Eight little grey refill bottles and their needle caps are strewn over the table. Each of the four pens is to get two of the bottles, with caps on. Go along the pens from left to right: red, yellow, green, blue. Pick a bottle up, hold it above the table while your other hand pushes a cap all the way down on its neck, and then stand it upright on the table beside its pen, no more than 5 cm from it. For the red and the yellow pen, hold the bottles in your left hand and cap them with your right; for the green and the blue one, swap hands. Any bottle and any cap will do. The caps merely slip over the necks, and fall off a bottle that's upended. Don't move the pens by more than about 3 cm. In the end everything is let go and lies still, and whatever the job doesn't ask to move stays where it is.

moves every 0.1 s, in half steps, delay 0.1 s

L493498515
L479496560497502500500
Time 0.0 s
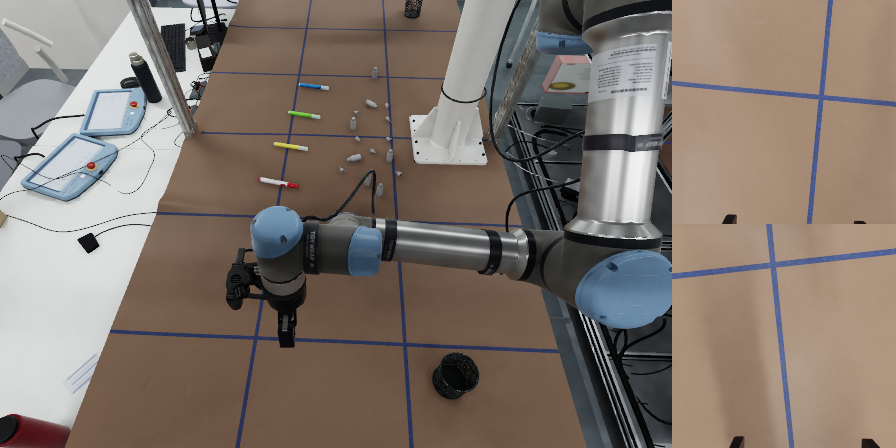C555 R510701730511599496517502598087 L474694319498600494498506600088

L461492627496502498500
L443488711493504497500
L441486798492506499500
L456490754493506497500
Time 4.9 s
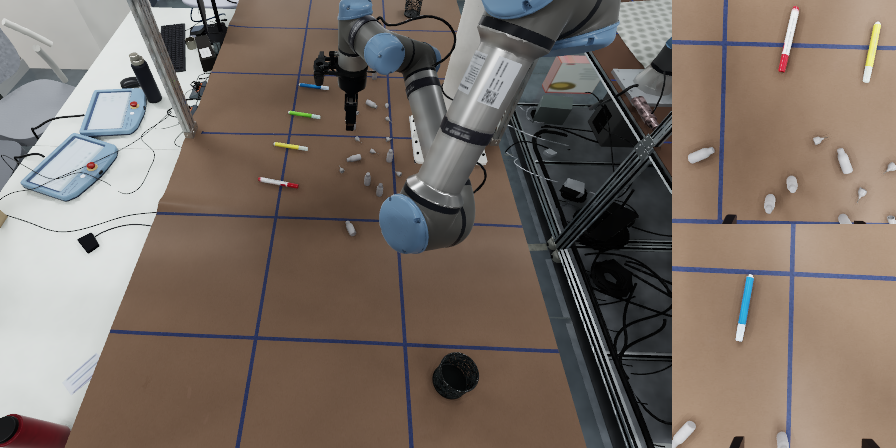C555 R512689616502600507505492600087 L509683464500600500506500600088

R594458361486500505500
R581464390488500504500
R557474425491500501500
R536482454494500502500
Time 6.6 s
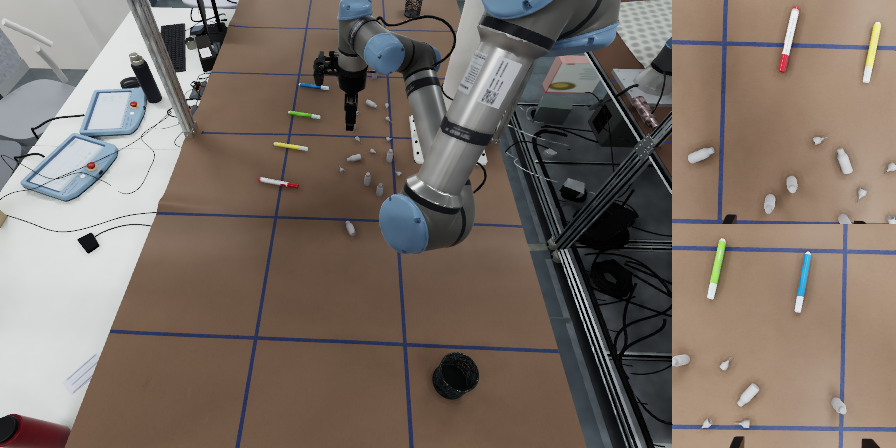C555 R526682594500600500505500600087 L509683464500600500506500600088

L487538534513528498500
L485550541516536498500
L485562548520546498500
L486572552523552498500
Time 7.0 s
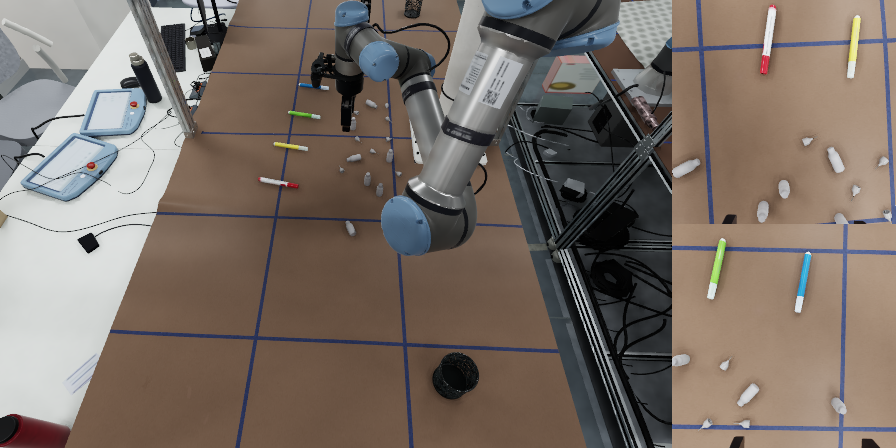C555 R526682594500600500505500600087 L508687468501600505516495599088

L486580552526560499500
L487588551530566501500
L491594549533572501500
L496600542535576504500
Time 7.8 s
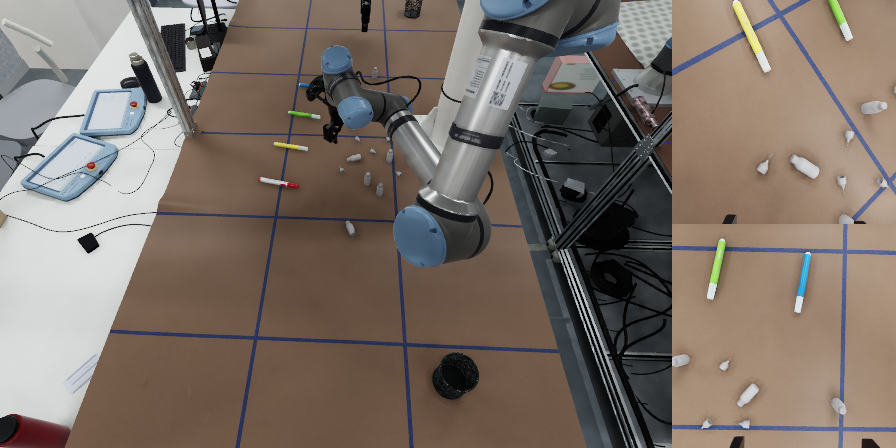C555 R526683594500600500505500600087 L505708479509595528566473570088

L532602482545588514500
L541598468544588517500
L549594455546588519500
L557588442545586522500
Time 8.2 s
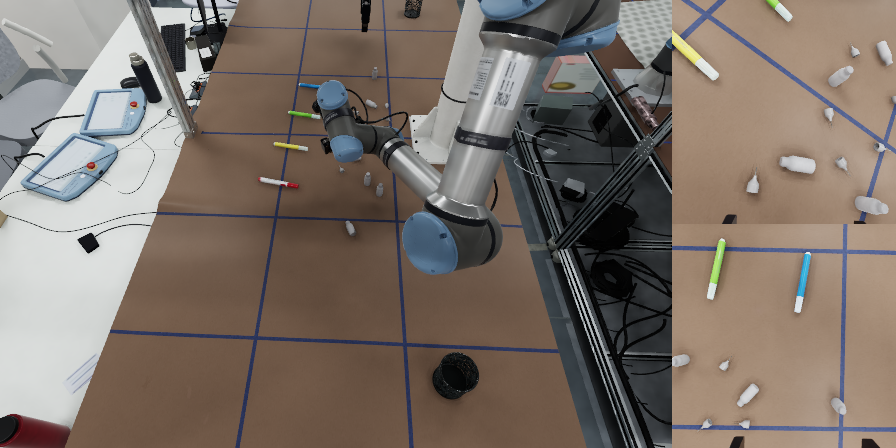C555 R526683594500600500505500600087 L509720478516590541588468535088

L561582431546584523500
L566574420546580523500
L570566413544576523500
L571558407544570523500
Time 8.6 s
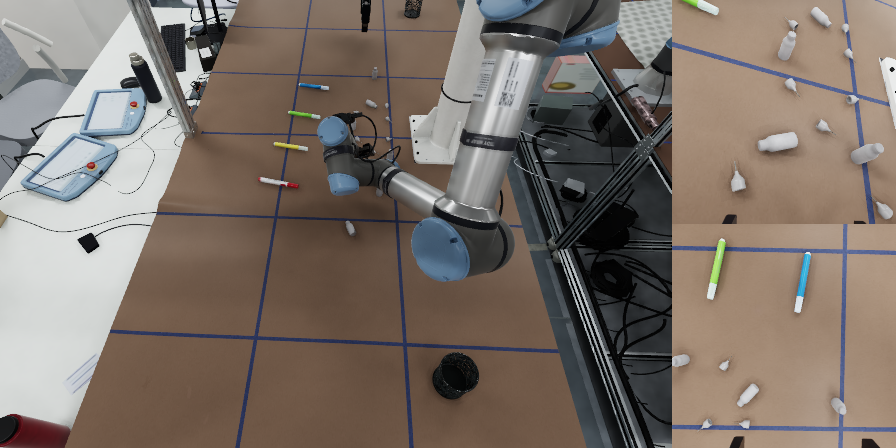C555 R526683594500600500505500600087 L515730471524583550596474497088

L572550404541566522500
L568544407538560522500
L566536410534554520500
L559530418530546518500
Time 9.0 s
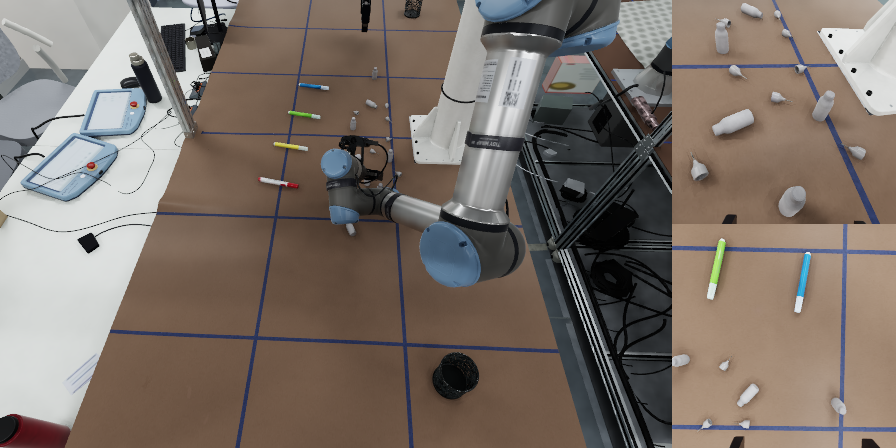C555 R526683594500600500505500600087 L524737460532576556593486466088

L552524428525538514500
L543518440521530512500
L532512455516522508500
L521508470509514506500
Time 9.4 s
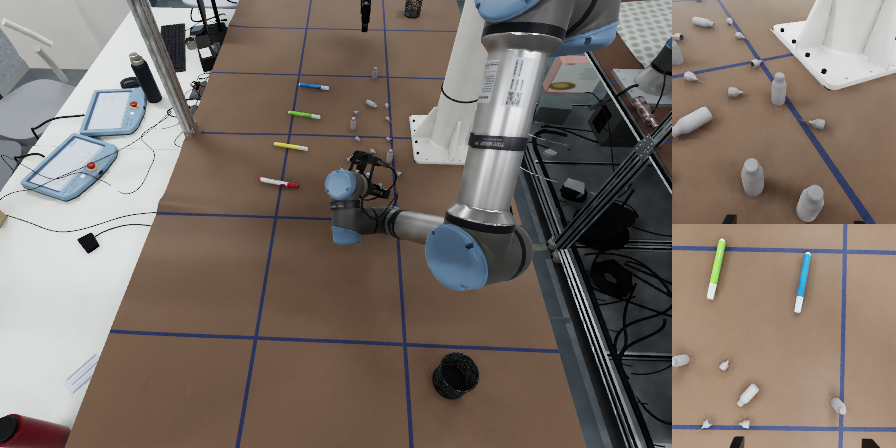C555 R526683594500600500505500600087 L530740451537572559586497450088

L513504483505508504500
L507504490
L504502495
L503502498
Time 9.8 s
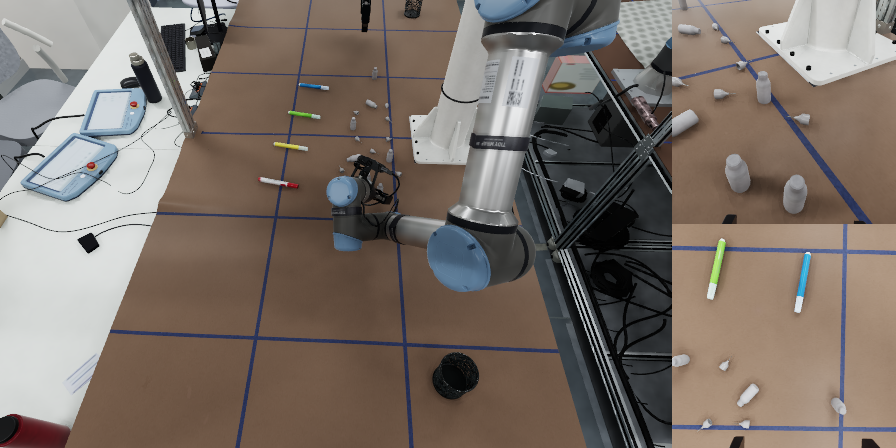C555 R526683594500600500505500600087 L532740448538571559584500446088

hold
R496504495500502500500
R492516481500506500500
R480536458500514500500
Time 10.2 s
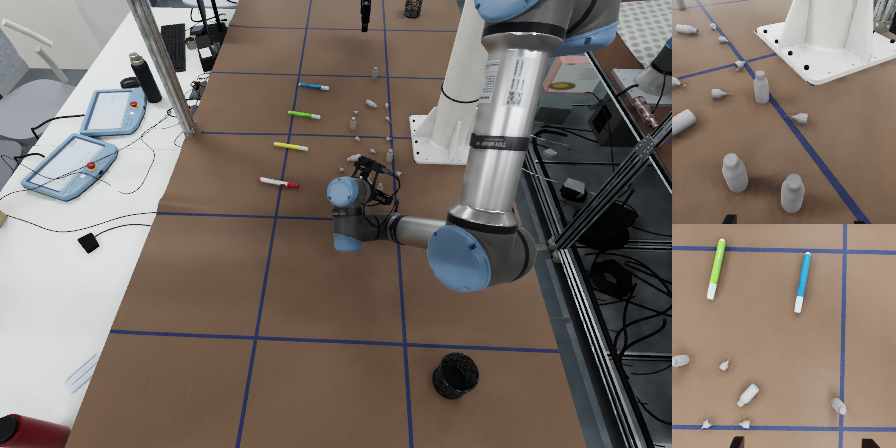C555 R526683594500600500506500600087 L532741448538571559584500446088

R468562432502524499500
R457586403502534499500
R452608375502544499500
R450626349500552500500
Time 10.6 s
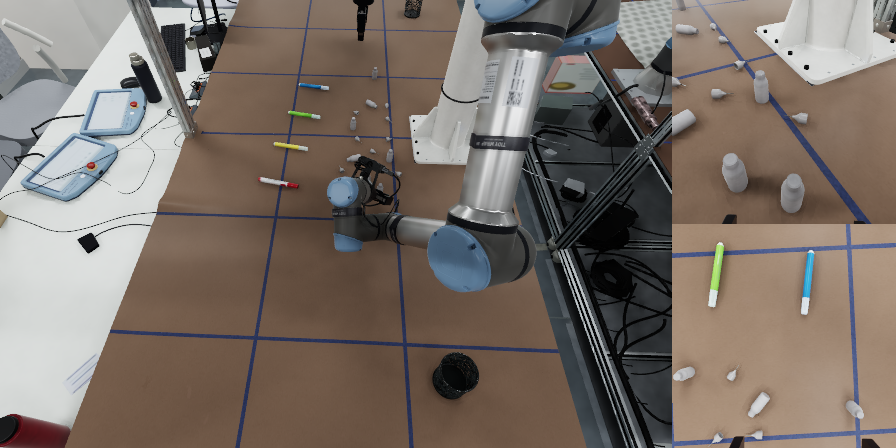C555 R523689587500600500514500599087 L532741448538571559584500446088

R454640326500558500500
R462650310500564500500
R473656298500566500500
R484656292500568500500
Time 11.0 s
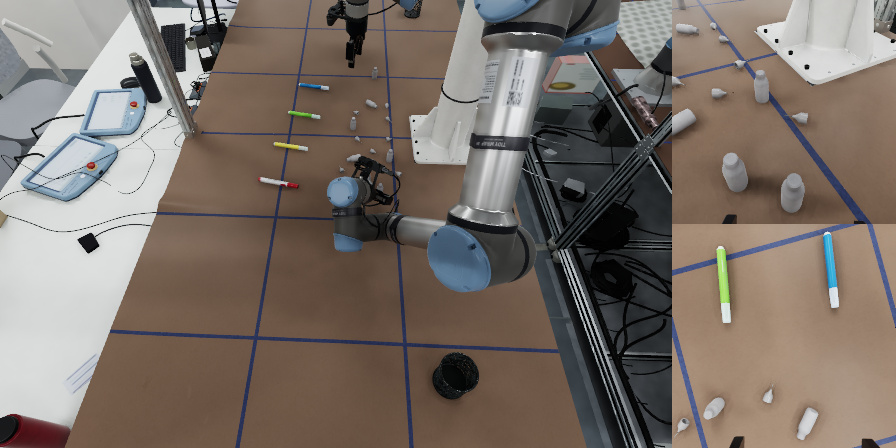C555 R517705568500600501537499593087 L532741448538571559584500446088

R497652290500568500500
R509644297500566500500
R520632308500562500500
R527616325498556501500
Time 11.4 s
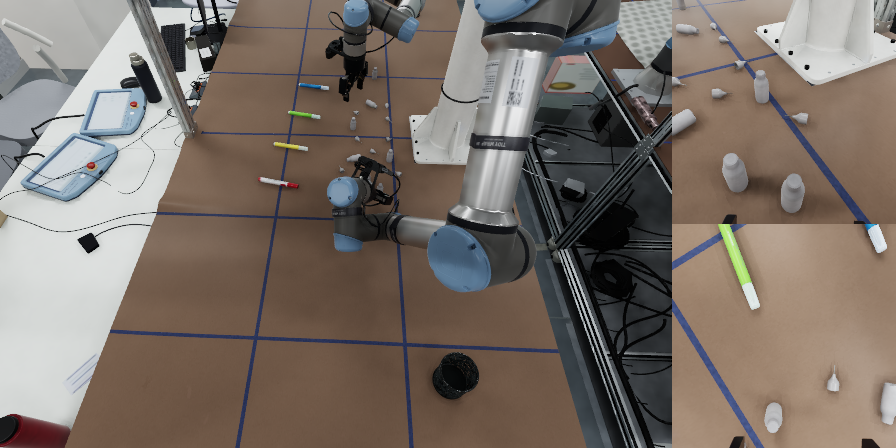C555 R516724543500600501562499579087 L532741448538571559584500446088

R531598347498548501500
R530578375498540501500
R525556408500528500500
R517536441500518500500
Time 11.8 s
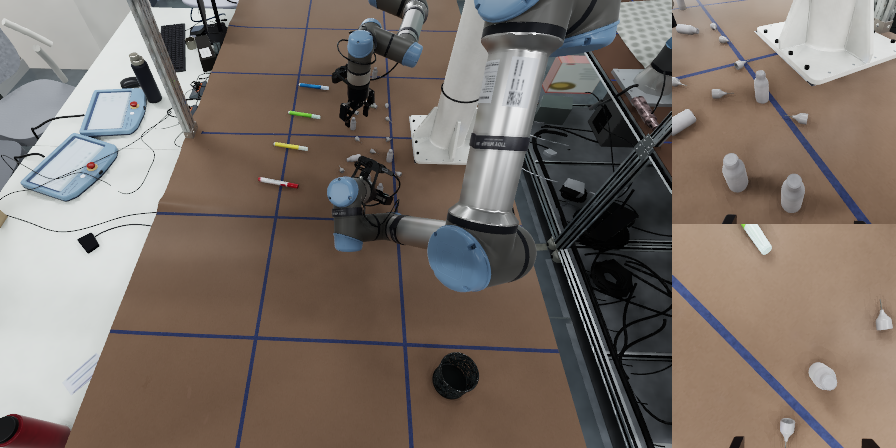C555 R519736524500600500577500564087 L532741448538571559584500446088

R510520466500510500500
R506512481
R503506490
R501504494
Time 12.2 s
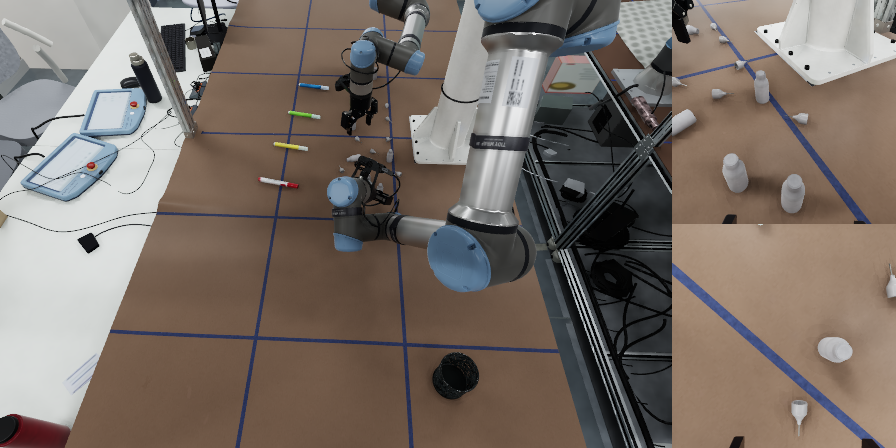C555 R521739519500600500581500559087 L532741448538571559584500446088

hold
hold
hold
hold
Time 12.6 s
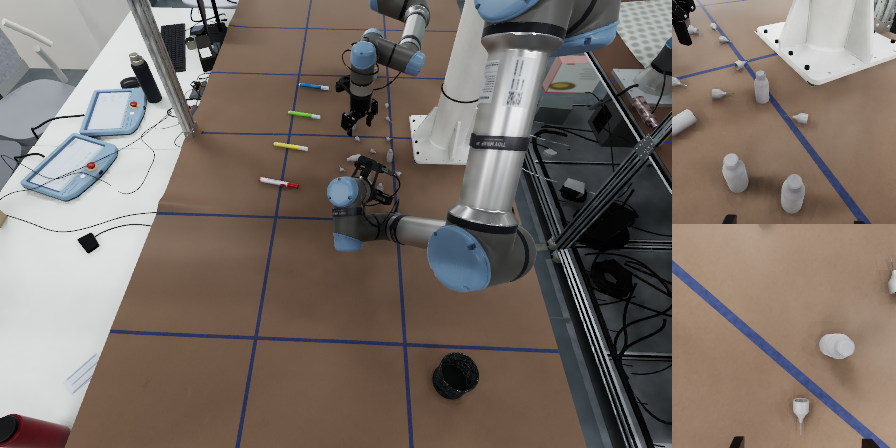C555 R521740518500600500581500559087 L532741448538571559584500446088

hold
R500506503500500500460 L504506505500500500460
R501514504500500500460 L507512510500500500460
R499522506500498500460 L511518515500500500460
R499530508 L514524519
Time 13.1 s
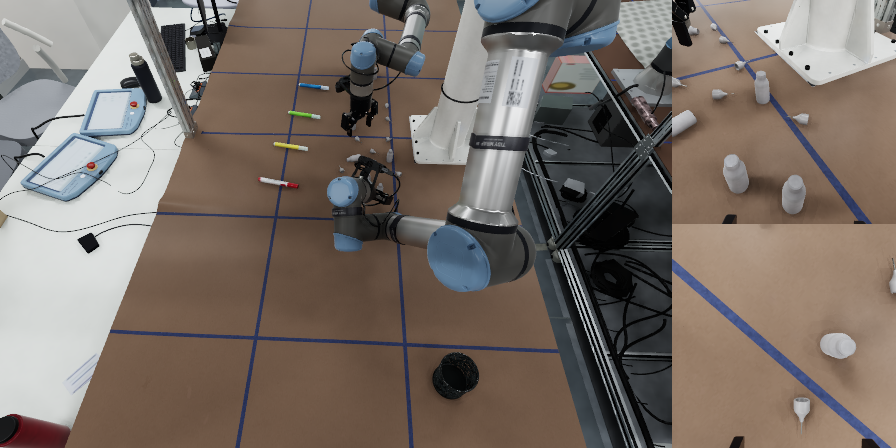C555 R521740518500600500581500559083 L532741449538571559584500446081

R500534510500498500460 L515526521499500498473
R500536510500498500474 L516528523499500498487
R501536509500498500488 L516528523
R500536507500498500493 L516528523
